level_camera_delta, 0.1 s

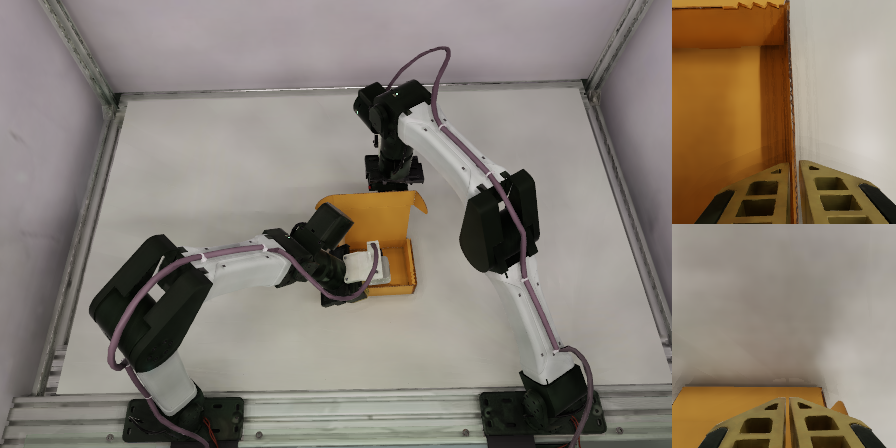R 81 853 532, -2 100 -8, 100 3 5, 0. L 25 905 362, 59 81 1, 5 -2 -100, 2. Camera 943, -2 87 48, 100 3 0

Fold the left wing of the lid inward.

R501512486491501497500 L500500500500500500498
